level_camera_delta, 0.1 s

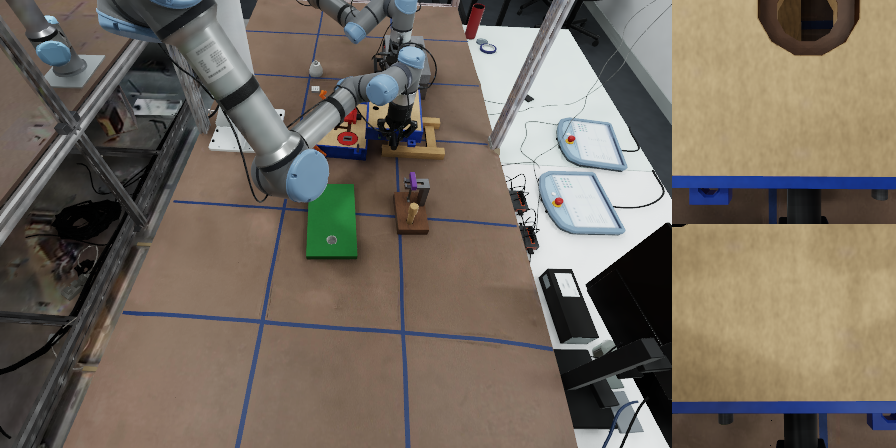R 211 849 955, 0 100 0, 100 0 -9, 22. L 242 849 1312, 0 100 1, -100 -1 9, 22. Camera 986, 1 82 58, 100 -1 0

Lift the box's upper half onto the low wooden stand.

R527497498500500500478 L525498498500500500478
